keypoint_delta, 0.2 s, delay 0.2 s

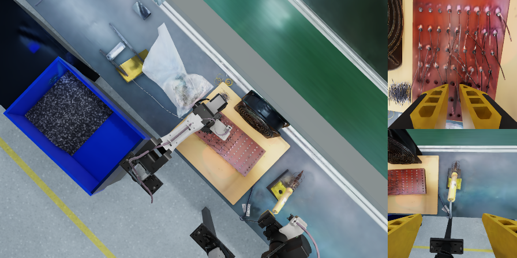R 314 1117 -277, 30 89 35, 73 1 -68, 94. L 91 1342 89, 28 94 -20, -59 1 -80, 15. Camera 1415, 0 100 6, 100 0 0

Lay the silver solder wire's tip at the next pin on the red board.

R500500500 L498510495495503506489504498
